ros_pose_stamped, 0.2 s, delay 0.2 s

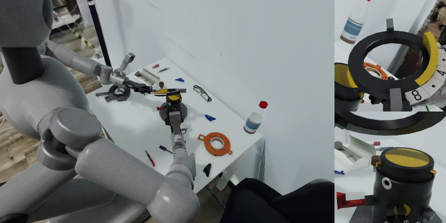R 434 -96 97, 52 85 -3, 85 -52 13, 3. L 389 23 175, 42 -91 1, -78 -36 51, 12. Camera 21 -565 878, 39 49 -78, 78 -63 0
right_pose: {position: {x: 0.4339, y: -0.0956, z: 0.0973}, orientation: {x: -0.601, y: -0.391, z: -0.631, w: 0.298}}
right_gripper: {position: 0.0026}
left_pose: {position: {x: 0.3890, y: 0.0227, z: 0.1746}, orientation: {x: 0.673, y: -0.207, z: 0.477, w: 0.526}}
left_gripper: {position: 0.0120}

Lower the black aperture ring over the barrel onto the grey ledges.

right_pose: {position: {x: 0.4380, y: -0.1032, z: 0.0685}, orientation: {x: -0.626, y: -0.347, z: -0.610, w: 0.340}}
right_gripper: {position: 0.0019}
left_pose: {position: {x: 0.4258, y: 0.0344, z: 0.1690}, orientation: {x: 0.671, y: -0.336, z: 0.476, w: 0.459}}
left_gripper: {position: 0.0000}
